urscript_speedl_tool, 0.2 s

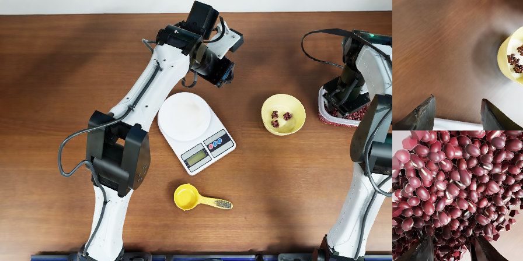R 375 869 370, 7 97 -21, 48 -22 -85, 28. L 63 768 434, 49 85 18, 70 -26 -66, 42. Camera 908, -1 94 34, 100 1 0

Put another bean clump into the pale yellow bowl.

speedl(in_tool([0.001, -0.004, 0.003, 0.02, -0.01, 0.01]), a=5) # right
rq_move(205) # right
speedl(in_tool([0.000, 0.000, 0.000, 0.00, 0.00, 0.00]), a=5) # left
rq_move(143) # left
